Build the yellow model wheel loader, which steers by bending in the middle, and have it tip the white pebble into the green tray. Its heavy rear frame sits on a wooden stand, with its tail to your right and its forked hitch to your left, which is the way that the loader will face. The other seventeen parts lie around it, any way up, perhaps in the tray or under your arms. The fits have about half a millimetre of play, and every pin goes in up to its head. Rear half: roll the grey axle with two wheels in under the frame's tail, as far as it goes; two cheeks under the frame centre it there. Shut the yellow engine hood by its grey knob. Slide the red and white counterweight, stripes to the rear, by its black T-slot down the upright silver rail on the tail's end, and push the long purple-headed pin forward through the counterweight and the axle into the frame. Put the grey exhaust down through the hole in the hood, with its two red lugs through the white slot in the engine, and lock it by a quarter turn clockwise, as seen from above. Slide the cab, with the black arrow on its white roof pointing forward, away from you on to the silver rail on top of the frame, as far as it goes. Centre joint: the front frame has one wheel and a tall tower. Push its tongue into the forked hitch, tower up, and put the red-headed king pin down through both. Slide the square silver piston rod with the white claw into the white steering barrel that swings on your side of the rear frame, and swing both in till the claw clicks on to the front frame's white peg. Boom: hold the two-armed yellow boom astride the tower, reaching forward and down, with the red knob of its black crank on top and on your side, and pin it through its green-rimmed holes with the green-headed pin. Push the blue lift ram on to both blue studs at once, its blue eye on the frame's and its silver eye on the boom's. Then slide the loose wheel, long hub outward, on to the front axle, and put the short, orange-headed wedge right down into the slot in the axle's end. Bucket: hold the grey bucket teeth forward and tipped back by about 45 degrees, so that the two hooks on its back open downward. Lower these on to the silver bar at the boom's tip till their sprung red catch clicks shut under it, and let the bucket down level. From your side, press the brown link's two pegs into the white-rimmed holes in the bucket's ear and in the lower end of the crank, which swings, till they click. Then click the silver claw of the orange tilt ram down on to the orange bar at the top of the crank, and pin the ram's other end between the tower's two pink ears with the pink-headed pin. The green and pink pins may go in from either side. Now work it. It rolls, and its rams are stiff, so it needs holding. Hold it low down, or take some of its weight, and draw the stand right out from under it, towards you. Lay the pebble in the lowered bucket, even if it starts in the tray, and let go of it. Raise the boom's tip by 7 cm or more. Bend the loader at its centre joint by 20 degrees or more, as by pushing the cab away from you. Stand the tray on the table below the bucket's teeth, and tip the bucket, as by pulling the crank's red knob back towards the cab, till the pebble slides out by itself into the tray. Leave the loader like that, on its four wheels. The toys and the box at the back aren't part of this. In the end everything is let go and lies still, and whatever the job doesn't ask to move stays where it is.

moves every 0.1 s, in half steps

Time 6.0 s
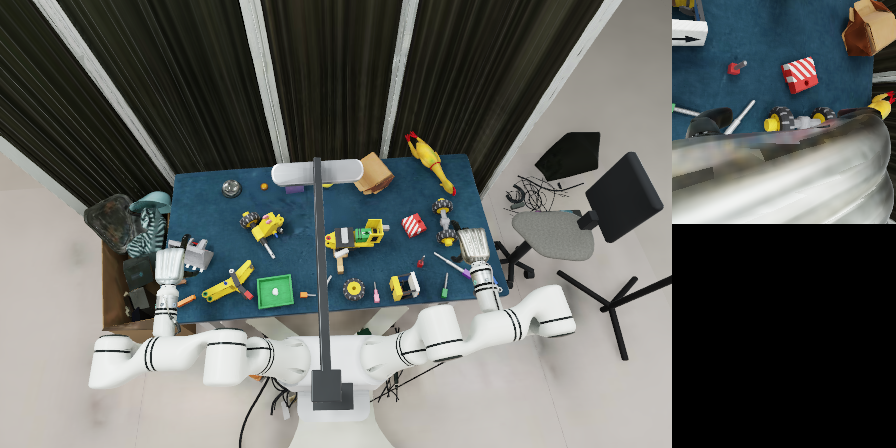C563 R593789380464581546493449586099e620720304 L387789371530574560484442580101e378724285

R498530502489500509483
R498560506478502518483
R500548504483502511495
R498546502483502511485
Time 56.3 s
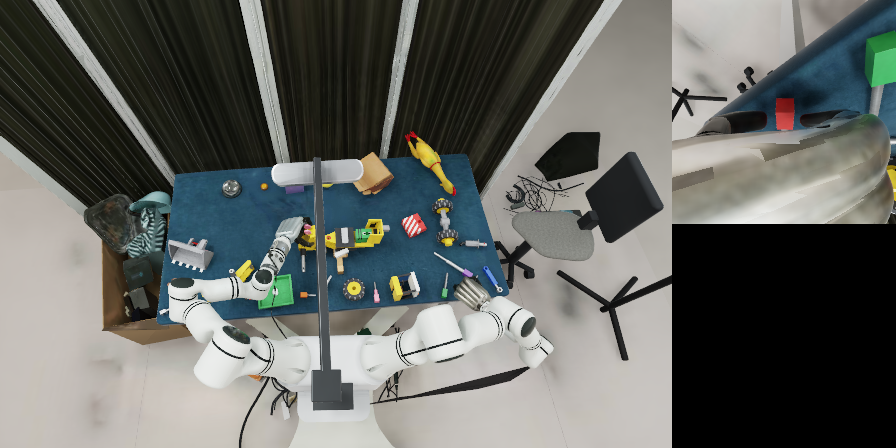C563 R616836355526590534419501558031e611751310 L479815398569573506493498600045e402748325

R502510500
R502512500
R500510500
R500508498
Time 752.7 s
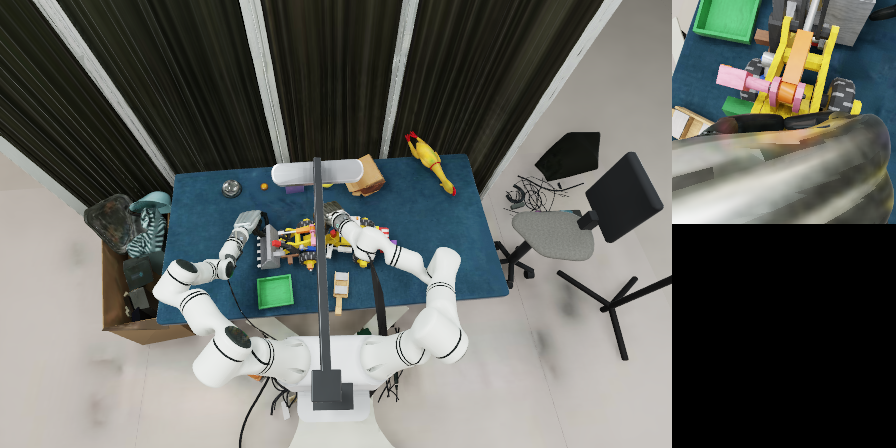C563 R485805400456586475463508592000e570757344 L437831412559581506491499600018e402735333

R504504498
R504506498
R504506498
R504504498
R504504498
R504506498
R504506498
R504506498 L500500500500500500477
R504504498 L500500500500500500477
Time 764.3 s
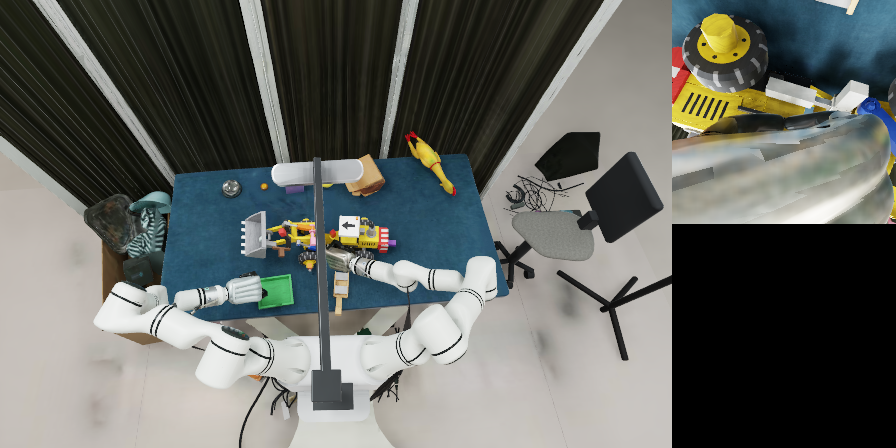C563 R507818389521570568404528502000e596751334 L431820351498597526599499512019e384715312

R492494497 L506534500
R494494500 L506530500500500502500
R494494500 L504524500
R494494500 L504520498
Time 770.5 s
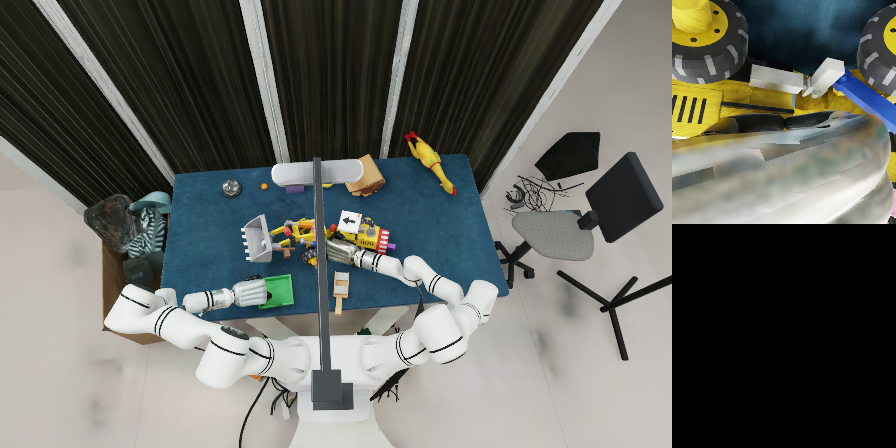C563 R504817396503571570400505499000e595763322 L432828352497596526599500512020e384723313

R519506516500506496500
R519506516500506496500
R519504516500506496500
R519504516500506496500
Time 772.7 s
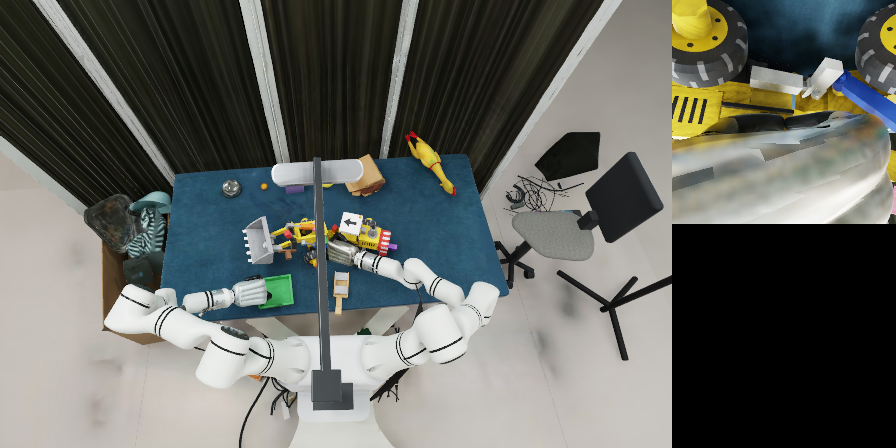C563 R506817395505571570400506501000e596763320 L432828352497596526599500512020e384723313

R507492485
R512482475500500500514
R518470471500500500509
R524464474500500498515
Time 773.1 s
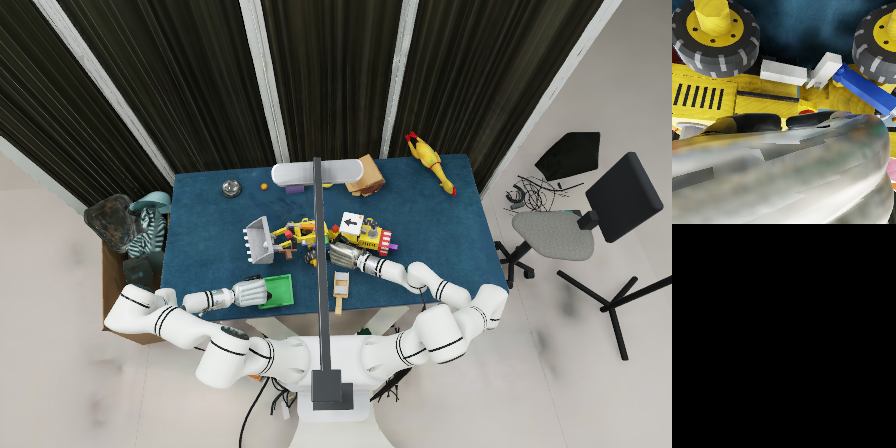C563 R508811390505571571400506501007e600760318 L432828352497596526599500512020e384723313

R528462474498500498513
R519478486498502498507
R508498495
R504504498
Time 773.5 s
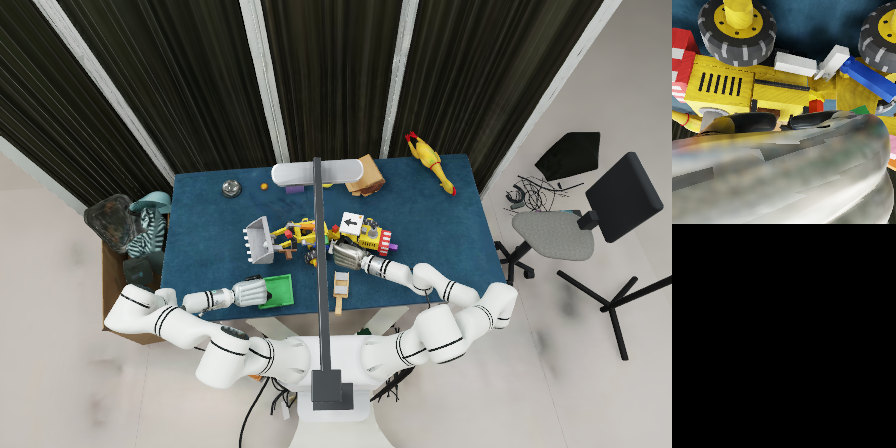C563 R510807387506571570400506502013e604756317 L432828352497596526599500512020e384723313

R502504498
hold
hold
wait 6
L502506500
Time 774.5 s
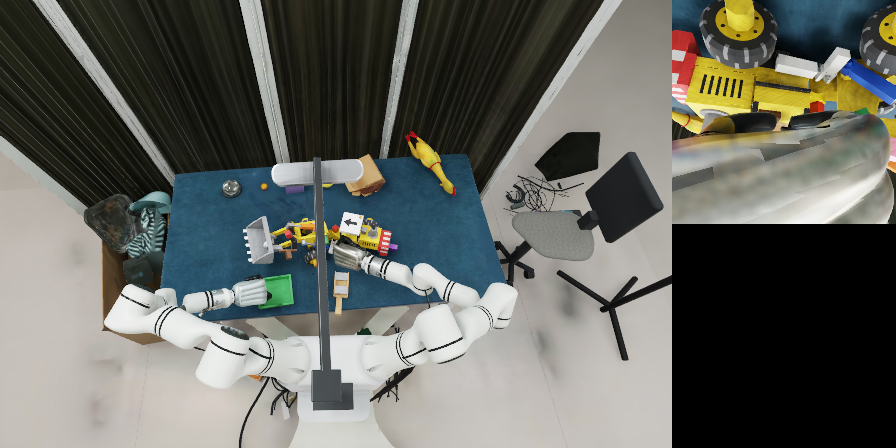C563 R511807387506571570400507502013e604756317 L432829352497596526599500512020e384723313

L502512502
L500514504
L498514506
L500512504
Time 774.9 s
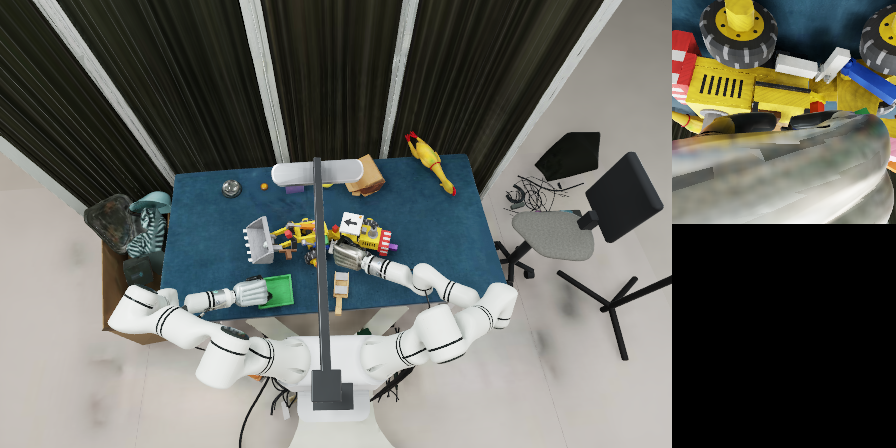C563 R511807387506571570400507502013e604756317 L432831352496596526599501512020e385725314

L502512504
L502512504
L500512504
L500512504
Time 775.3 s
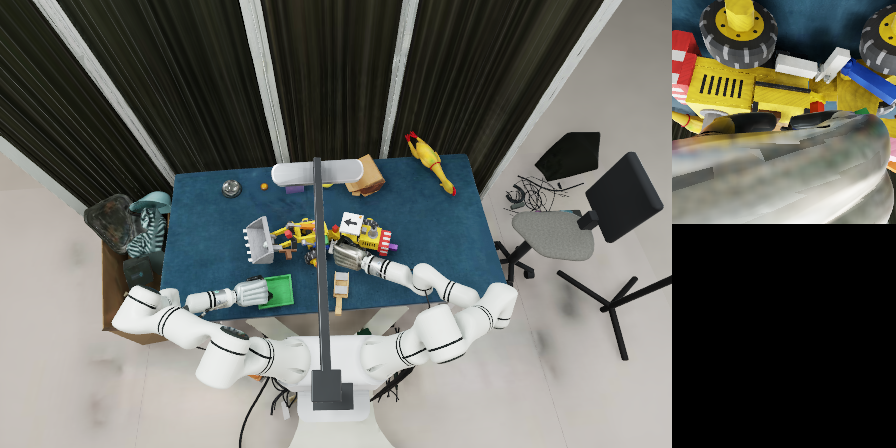C563 R511807387506571570400507502013e604756317 L432834353496596526599501512020e386728314

L502512502
L502512502
L502512502
L500512502
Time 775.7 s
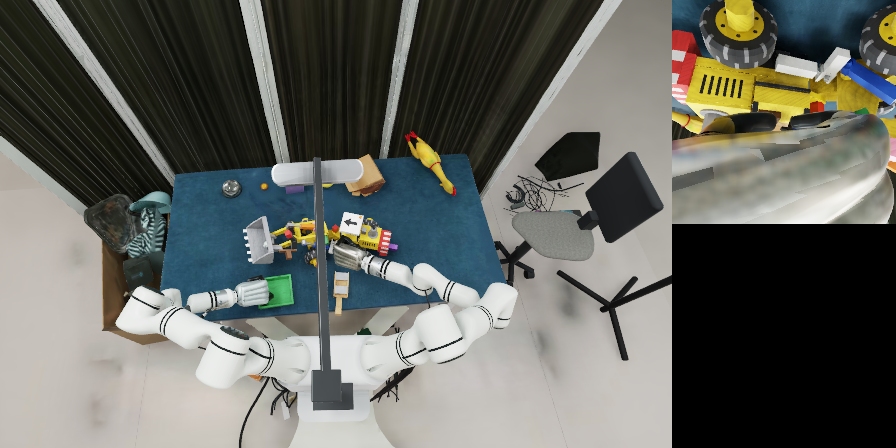C563 R511807387506571570400507502013e604756317 L432837354496596526599501512020e386731315

L500510500
L500510500
L502508498
L502508498
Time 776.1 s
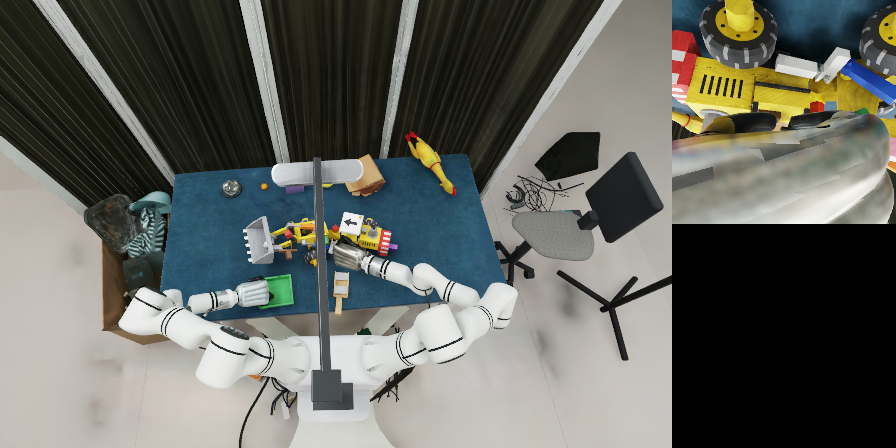C563 R511807387506571570400507502013e604756317 L432838354497596526599500512020e387733315

L500508498
L498512498
L500500500
L500500500500500500500
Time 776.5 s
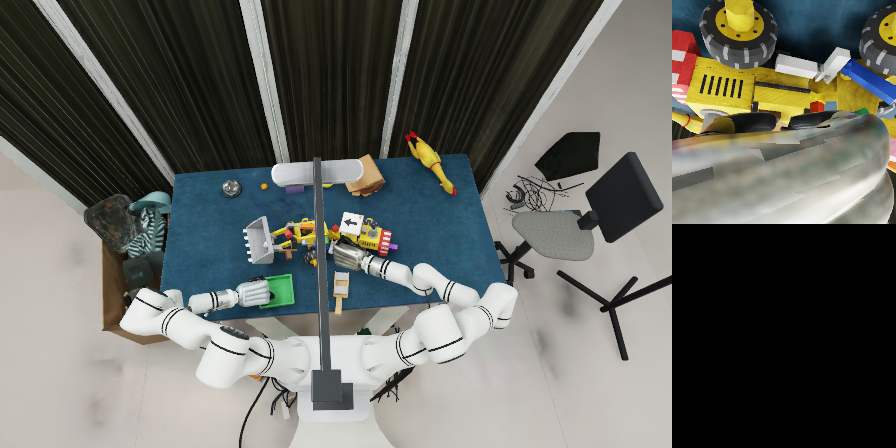C563 R511807387506571570400507502013e604756317 L433839354497596527599499512020e387734315

L498500500
hold
hold
L498500500500500500492
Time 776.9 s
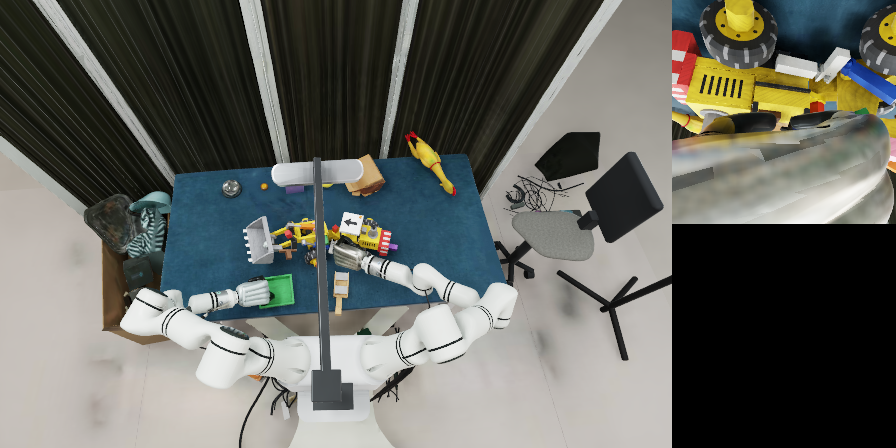C563 R511807387506571570400507502013e604756317 L433838354498596527599499512020e387734315

L498498500500500500492
L498498500500500502488
L496498498500500502491
L496498500500500502493
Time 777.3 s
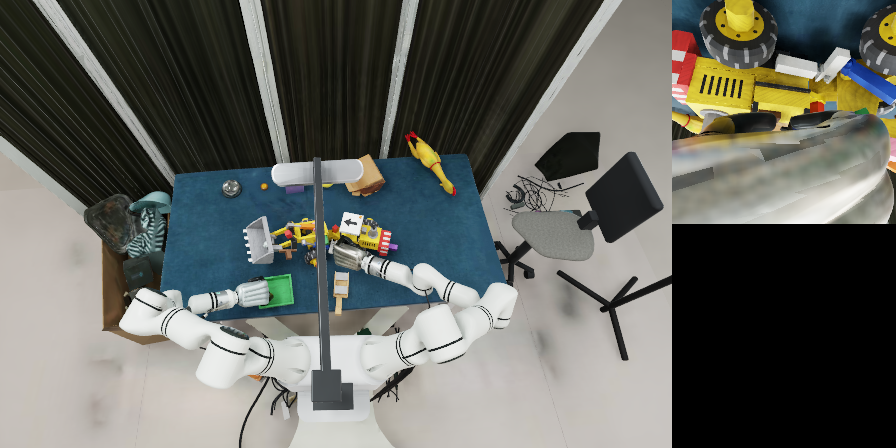C563 R511807387506571570400507502013e604756317 L432838354497596527599500512007e387733315

L496496500500500502495
hold
hold
hold
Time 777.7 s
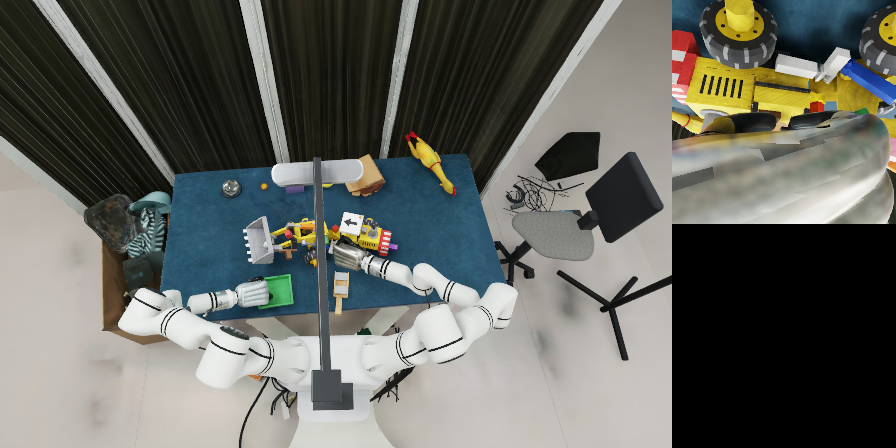C563 R511807387506571570400507502013e605756317 L432838354496596526599500512007e387732315

hold
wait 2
R525492490496506506489 L498486502
R548484478493512509489 L496470502
R551490488489520513493 L473472510500496500499
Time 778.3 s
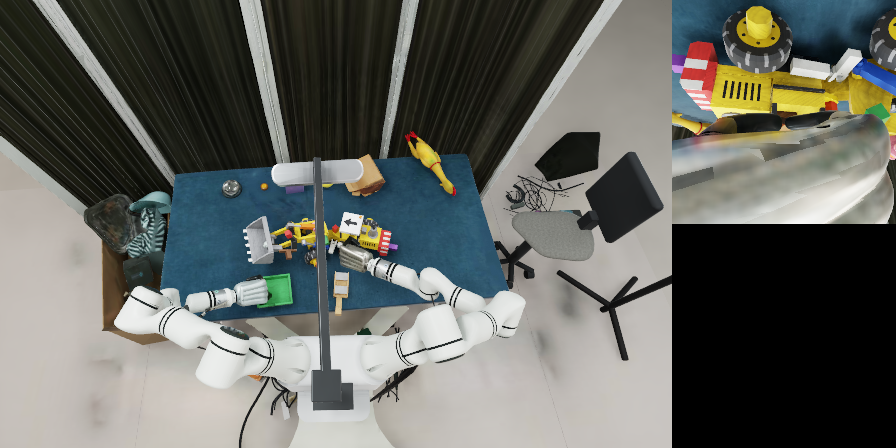C563 R517806384507574567400502508002e607756311 L431835354496596526599500513006e386729314

R542498498483526517500 L451482516500492500499
R538500503482530519500 L438488519502488500499
R538500503483530517500 L440490519500488500499
R540500501482530519500 L444492521500482500499
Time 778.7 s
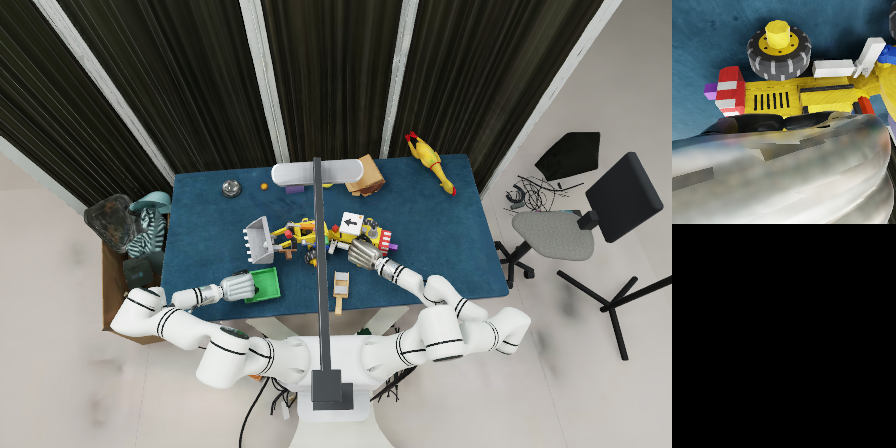C563 R525806384509584554405492529000e608759301 L419832358493596525598501521006e385728313

R540500503484528519500 L448494524502474500499
R540502503482528519500 L460500523500468500499
R540500503483530517500 L466502525500466500499
R540500503483530517500 L481504535500472498499
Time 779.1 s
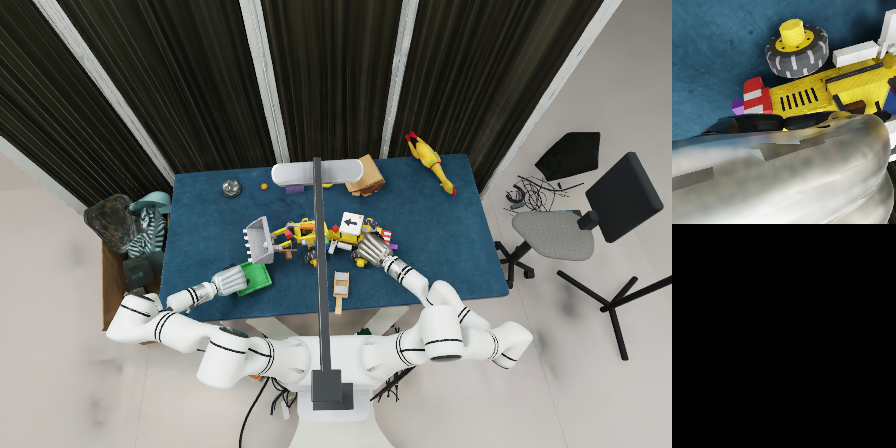C563 R532807384508591541414485549000e607761293 L411833363488596524591501542006e383728309

R540502503482530519500 L490506543500476498499
R542506503482530519500 L506508547502488498499
R542508503482530519500 L518508544
R544512506483530517500 L518508546
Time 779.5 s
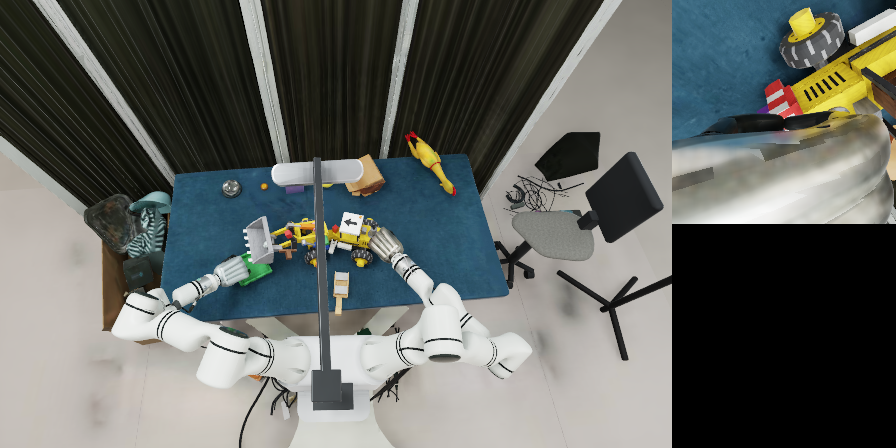C563 R540808384502596527430482569000e605763287 L411834372486596523587501549006e385730311

R544514508483528517500 L518506548
R543518510482528519500 L512504529
R545524510483530517500 L505500510
R545526510483530517500e481518488
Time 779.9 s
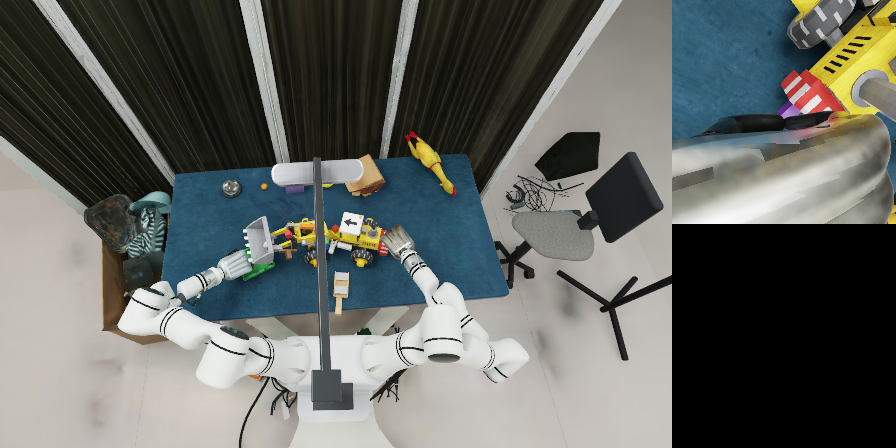C563 R549813385494599514448485584000e603765285 L413835377486596523587501549006e386732314

R545526510482530519500
R545526510482530519500
R545526510483528517500
R543524512482528519500
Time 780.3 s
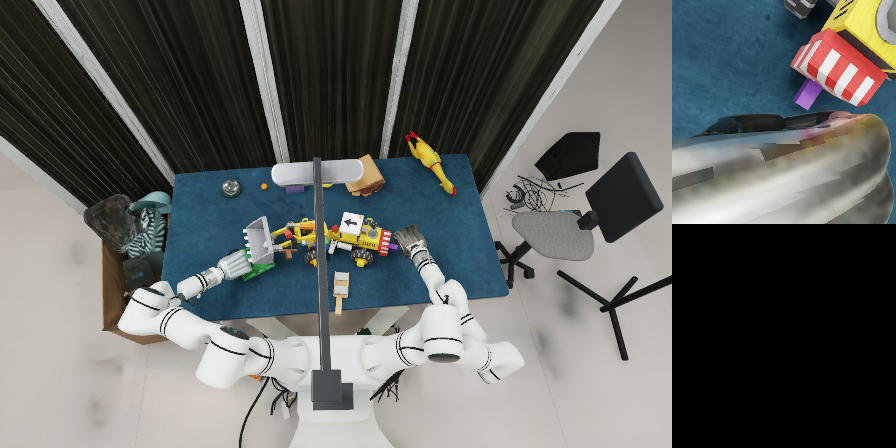C563 R558818387482598503469491595000e600768285 L413835377486596523587501549006e386732314

R543524512482530519500
R543526512483530517500
R541526511483528517500
R523514508491516509500
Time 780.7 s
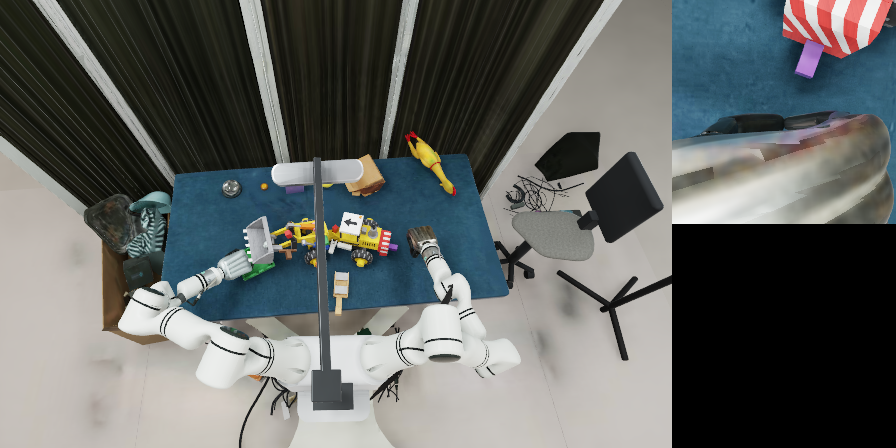C563 R566823389470595496489500599000e599769288 L413835377486596523587501549006e386732314

R503518508496508506500
R491526509496508506500
R495526510496508504500
R495514508
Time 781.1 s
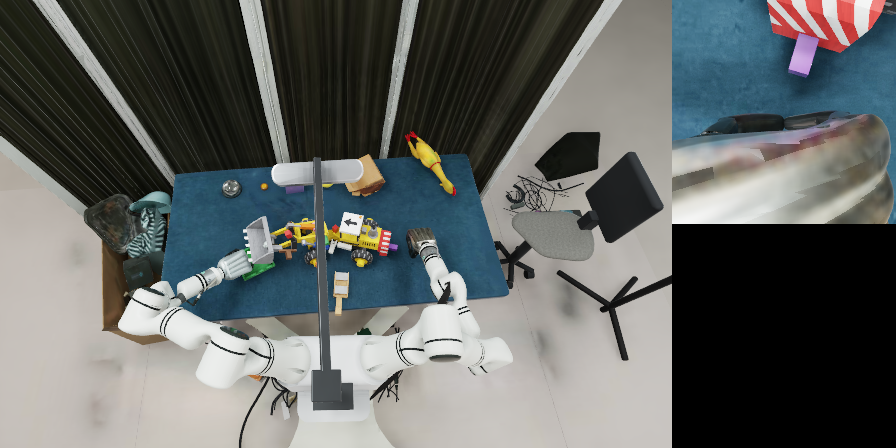C563 R565828390467594495494504600000e595772289 L413835377486596523587500549006e386732314

R496508506
R492508505
R490510505
R490508505
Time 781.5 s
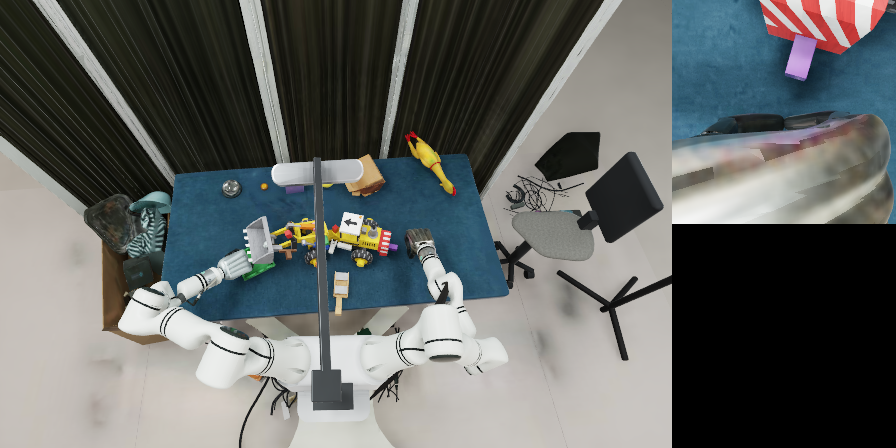C563 R564830390466594495495504600000e593774290 L413835377486596523587500549006e386732314

R490508505e501500508
R490510505e503498508
R496506504
R496502504
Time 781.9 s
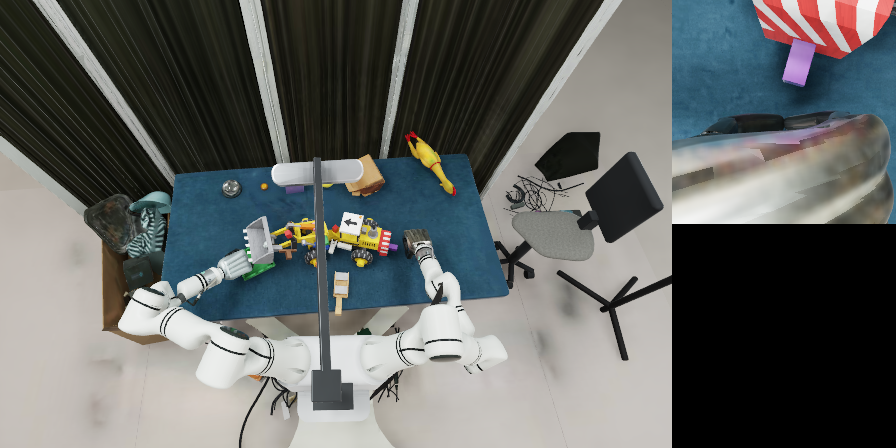C563 R562832391467594495495504600000e593774291 L413835377486596523587500549006e386732314

R496498504
hold
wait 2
L500506498
L500512496
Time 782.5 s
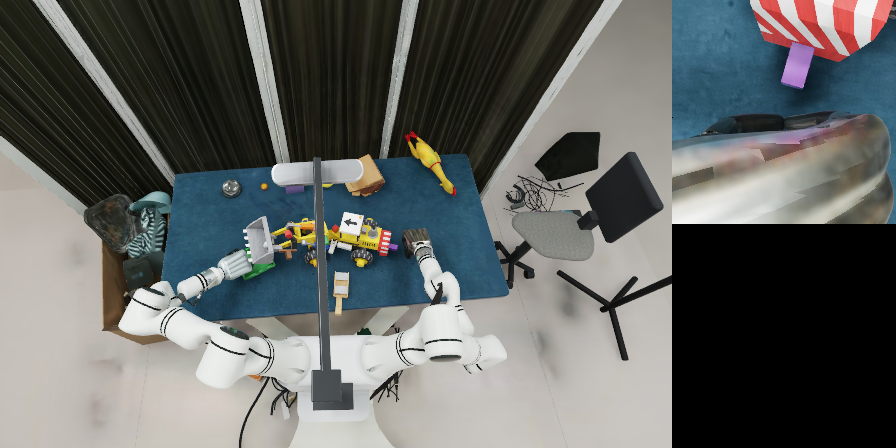C563 R562832391467594495494504600000e593774291 L413835377487596524587500549006e387732314

L500512496
L498510496
L498510496
L498510496
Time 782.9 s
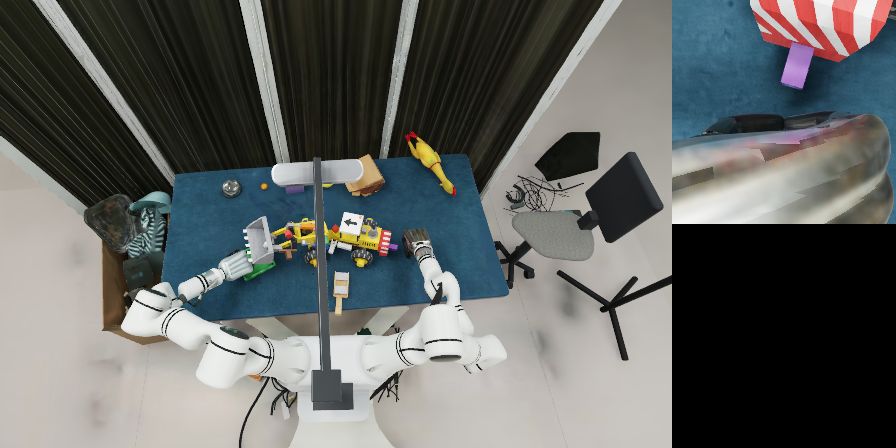C563 R562832391467594495494503600000e593774291 L414837377487596524587499549006e387734314

L496512496
L500500500500500500499
L500500500
hold
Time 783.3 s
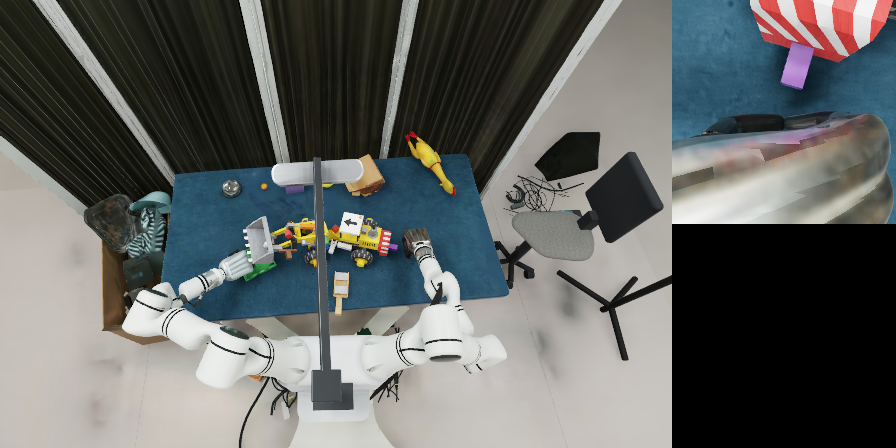C563 R562832391467594495494503600000e593774291 L414837377488596524587499549006e387735314

hold
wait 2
L498504500
L498506500
L498506498
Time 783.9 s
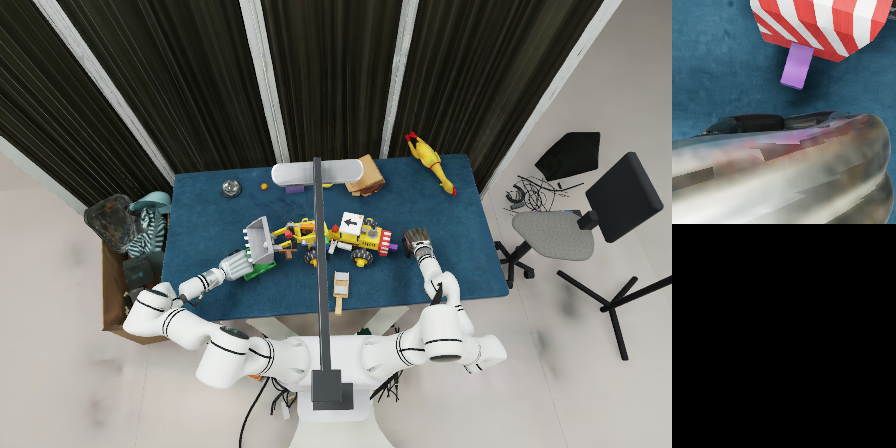C563 R562832391467594495494503600000e593774291 L414837377488596525587499549006e388735314

L498506498
R498500500 L498506498500500500521
R494502501e507494507 L498506496500500500521
R492502501e507494509 L498504496498500502509
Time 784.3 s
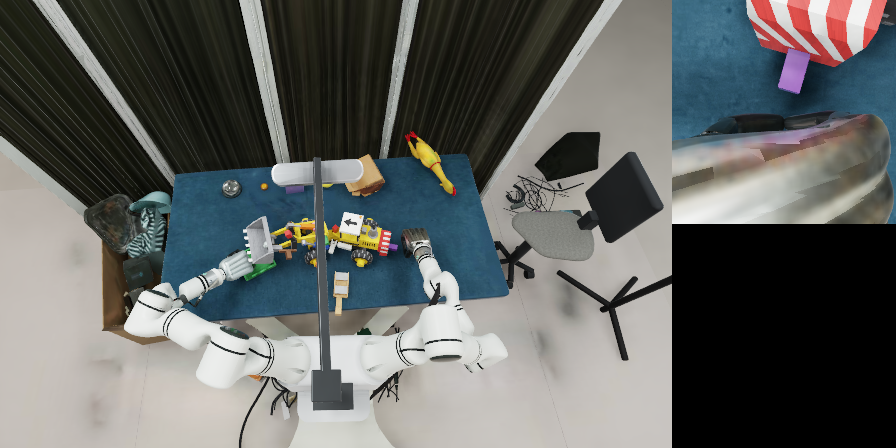C563 R560832392466594495495503600000e593774292 L414838377488596525587499549013e388736314

R496502500 L498502498498500500505
R496504498 L496486498
R492502499 L496472498
R492502499 L488460497
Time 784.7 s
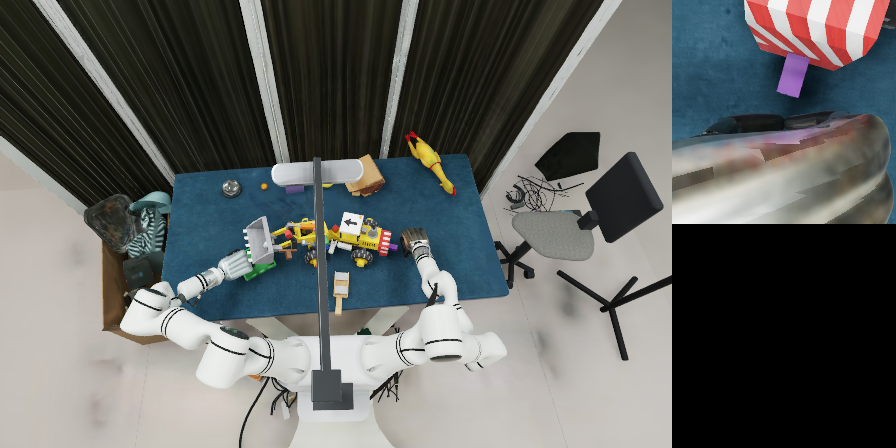C563 R560832392467594495494503600000e593774293 L413834377488596524587499548014e387732314

R494502500 L478458496
R496502498e509494507 L465452491
Re513492507 L457446486
R504504498 L471438492498504498505
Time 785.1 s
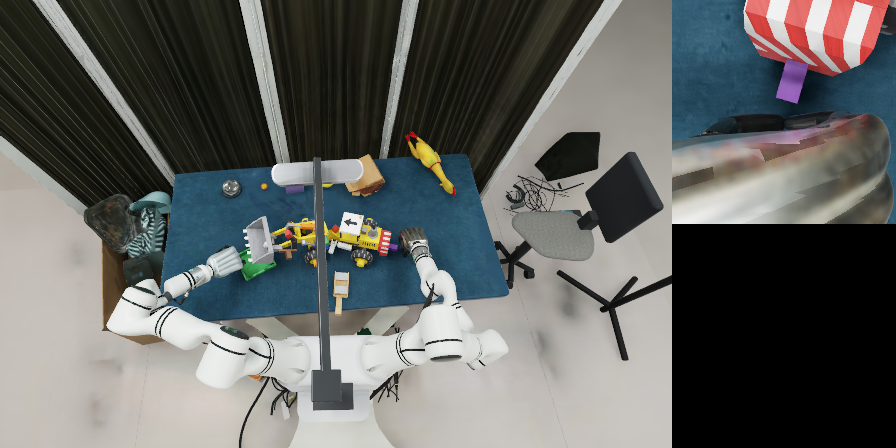C563 R559832392466594495494503600000e594773293 L407824375488597523587499549015e384723313

R502504498 L488430495496506496505
L500434500498506496505
L500436500498506496507
L504432498497508494506
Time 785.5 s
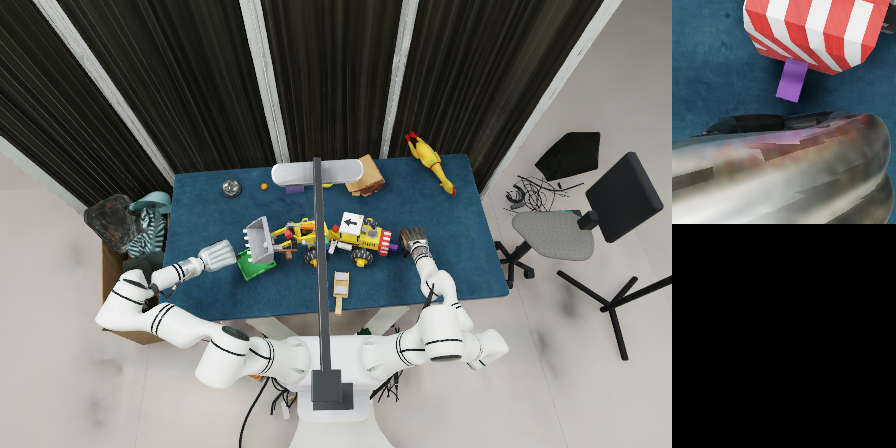C563 R559832392466594495494503600000e595773294 L406811375493597521589496545018e384713313

L506430502499508494500
Re511492507 L516434503499508494506
Re513490507 L528436504497508494506
R504500500 L530440506497508494505
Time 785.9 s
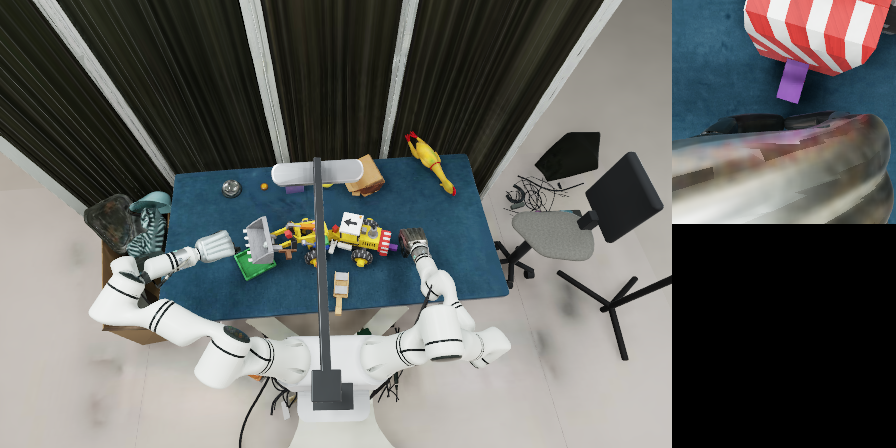C563 R559832392466594495494503600000e596772295 L411797376499598519591492541021e386704314

L537448509497508494507
L545452510497506494507
L549454510497506494505
L547456512498506496506
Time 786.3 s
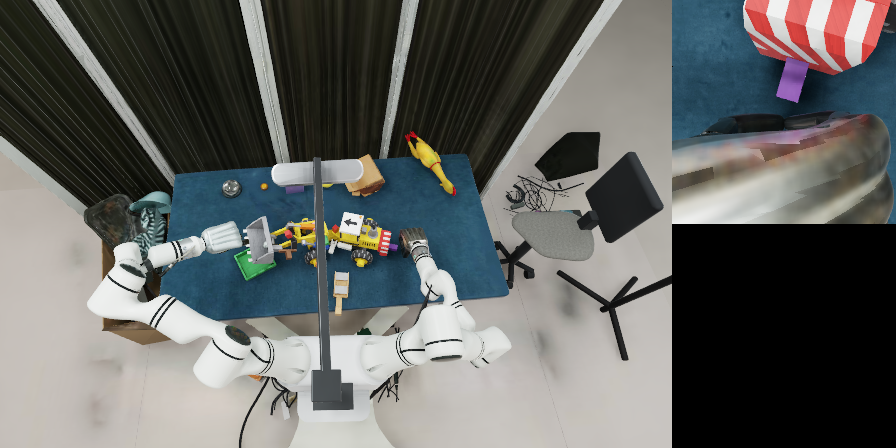C563 R559832392467594495494503600000e596772295 L420787378505599516592489537025e389697316

L551458514498508496506
L551460514497506494500
L557466515497506494505
L563472513497508494505
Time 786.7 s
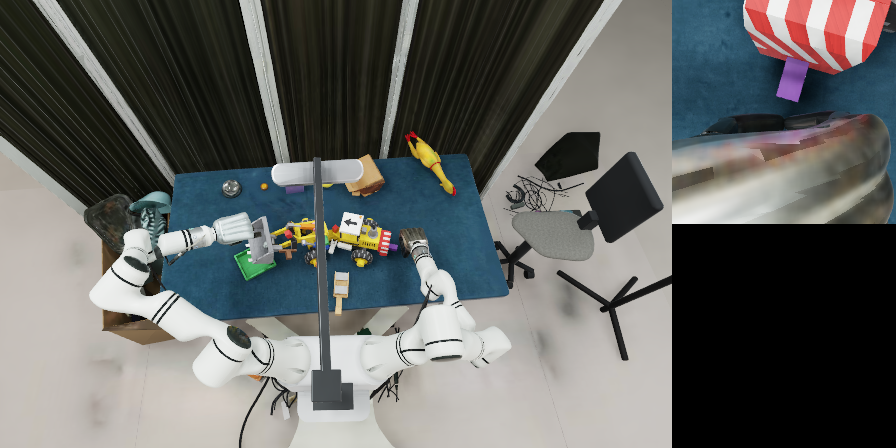C563 R559832392467594495494503600000e596771295 L432780381510599513594486533028e393692318

Re510492505 L561474511499508494500
Re509492507 L561482511499506494500
L567490512497506494500
L567492512497506494500
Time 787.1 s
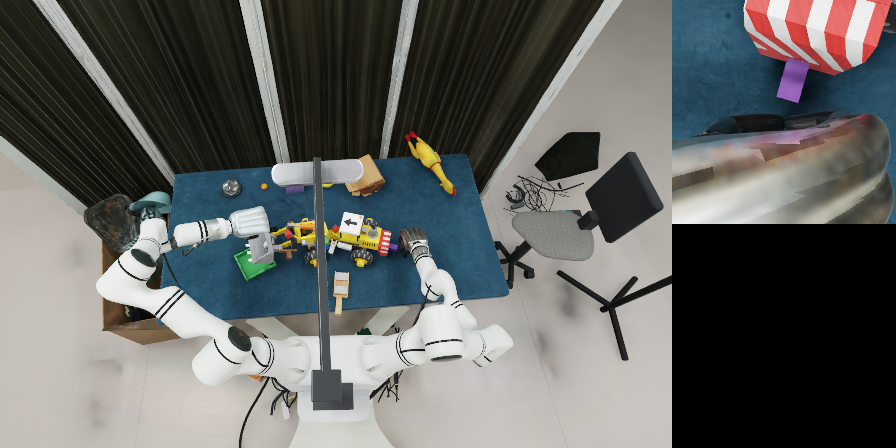C563 R559832392466594495494503600000e597771296 L445777383515598510594483528029e396691322

L563494509497506494500
L557494509497506494500
L550496506497504494500
L540496505498504496500
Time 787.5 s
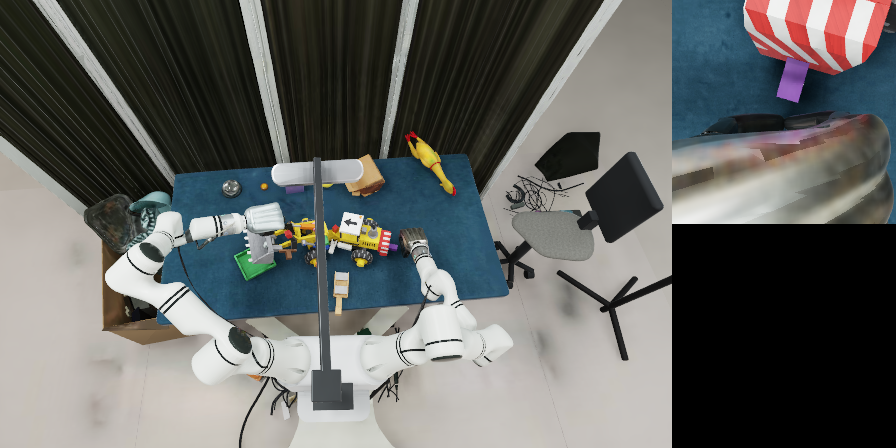C563 R559832392467594495494503600000e597771296 L456776385519598508595479525029e399692326

L528498504e515498515
L518506503
L510516499498500498500
L508518499
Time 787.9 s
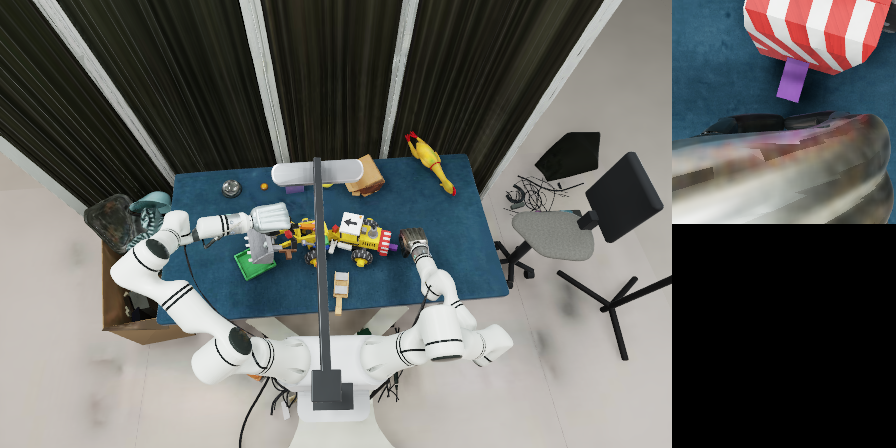C563 R559832392467594495494503600000e597770296 L459777385520598507595478524029e400693328

L506514500
Re508492505 L506512502
Re510492505 L506514502
L508514501
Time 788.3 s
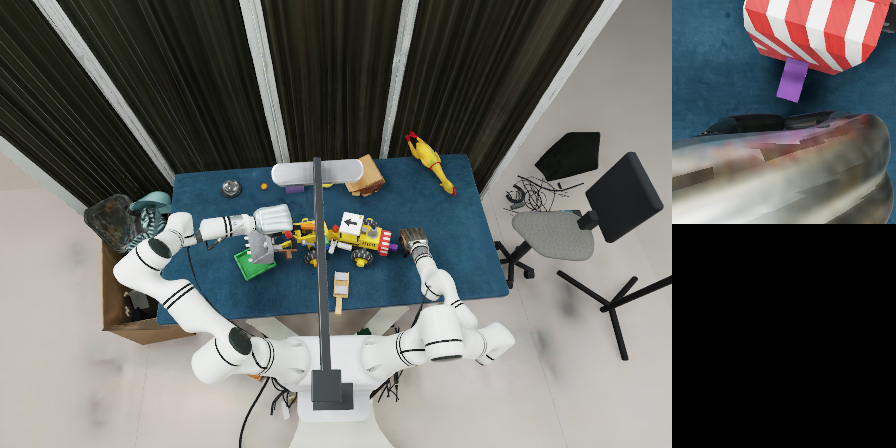C563 R559832392467594495494503600000e598770296 L461780386520598507595478524029e401695329

L504508502
hold
hold
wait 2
R496500500 L502510500
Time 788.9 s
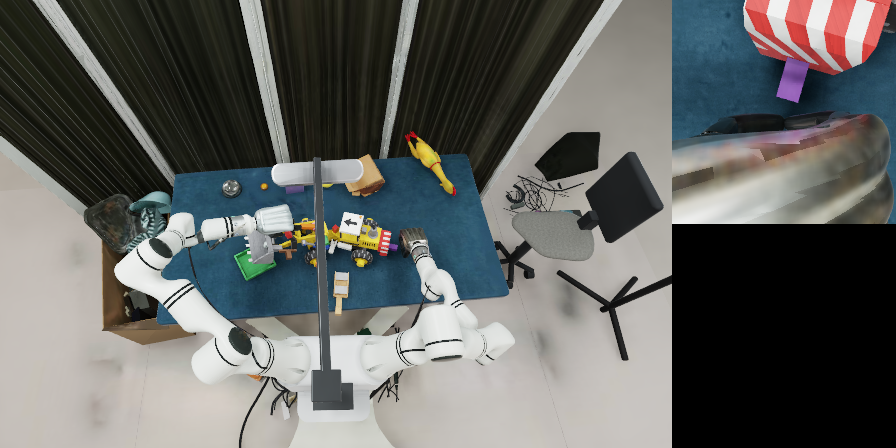C563 R559832392467594495494503600000e598770296 L461781386521598507595478524029e401696330

R494500501 L504518500498500498500
R492502501 L504518500
R492502501 L502514500
R494502500 L504512500
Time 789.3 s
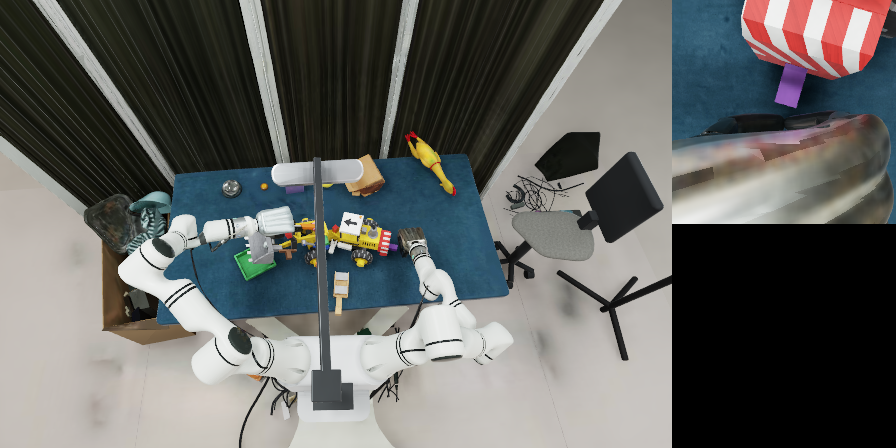C563 R558832392467594495494503600000e598770297 L462784386521598506594478524029e401699331

R494500500 L504514500
R496500500 L502508500
R492500501 L500510500
R490500503 L502512502
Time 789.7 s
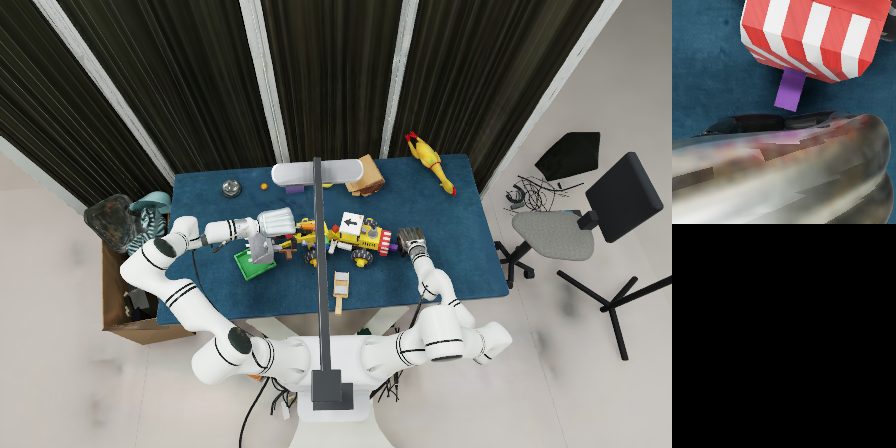C563 R557832392467594495494503600000e597771297 L462786386522597506594478524029e401700332

R492500501 L502508500
hold
hold
hold
